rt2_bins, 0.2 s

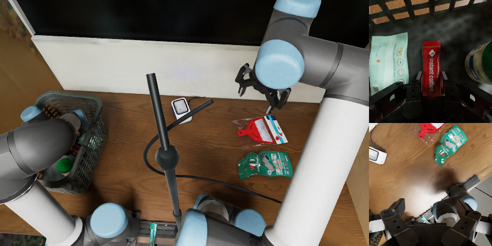R 276 -203 576, 0 0 -100, -66 -75 0, 85. L 342 545 58, -10 -31 -95, -96 29 0, 29. Camera -145 -12 1081, 55 2 -83, 5 -100 1

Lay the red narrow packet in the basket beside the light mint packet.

0 128 128 128 128 128 128 0 128 128 128 128 128 127 119
